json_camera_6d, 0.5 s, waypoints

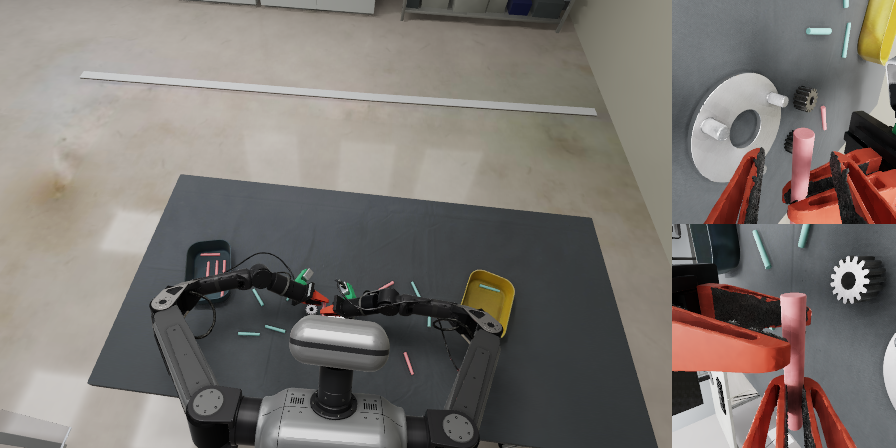R -35 289 1296, -82 24 51, 56 51 66, 9. L -47 259 1314, 79 42 45, 60 -39 -70, 36. Camera 1363, 2 -56 -83
{"right": {"position": [-0.035, 0.289, 1.296], "rotation": [0.103, -0.829, 0.550, 0.557, 0.506, 0.658], "gripper": 0.009}, "left": {"position": [-0.047, 0.259, 1.314], "rotation": [0.120, -0.821, 0.559, 0.600, -0.388, -0.699], "gripper": 0.036}}

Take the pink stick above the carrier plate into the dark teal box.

{"right": {"position": [-0.035, 0.289, 1.296], "rotation": [0.103, -0.829, 0.550, 0.558, 0.506, 0.658], "gripper": 0.000}, "left": {"position": [-0.041, 0.260, 1.318], "rotation": [0.111, -0.823, 0.556, 0.594, -0.394, -0.702], "gripper": 0.036}}
